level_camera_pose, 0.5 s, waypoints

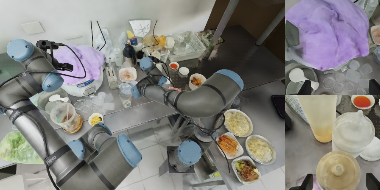R 97 932 766, 22 86 45, 91 0 -42, 82. L -409 637 546, -3 87 49, 100 2 2, 88. Camera 1070, 2 85 53, 100 -2 0
R524733442522586545591500458082 L398659387497587549600502502088

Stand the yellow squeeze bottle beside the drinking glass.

R525733443521587545591500458015
